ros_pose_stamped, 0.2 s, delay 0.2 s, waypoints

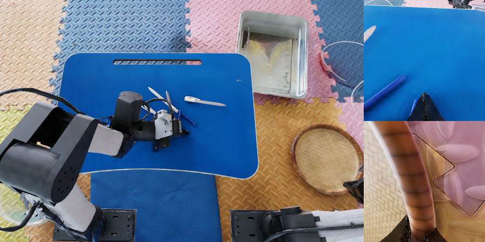R 120 -581 -218, 32 23 -92, -76 -52 -40, 11. L 247 -3 12, 7 -91 -41, -100 -7 -1, 0. Camera 56 -4 722, 31 1 -95, 1 -100 -1
right_pose: {position: {x: 0.1197, y: -0.5808, z: -0.2179}, orientation: {x: -0.866, y: 0.456, z: -0.089, w: 0.182}}
right_gripper: {position: 0.0110}
left_pose: {position: {x: 0.2474, y: -0.0032, z: 0.0122}, orientation: {x: 0.613, y: -0.574, z: 0.400, w: 0.366}}
left_gripper: {position: 0.0000}

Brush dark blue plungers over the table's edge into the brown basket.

right_pose: {position: {x: 0.1198, y: -0.5808, z: -0.2180}, orientation: {x: -0.867, y: 0.456, z: -0.088, w: 0.181}}
right_gripper: {position: 0.0063}
left_pose: {position: {x: 0.2920, y: -0.0031, z: -0.0062}, orientation: {x: 0.665, y: -0.541, z: 0.388, w: 0.338}}
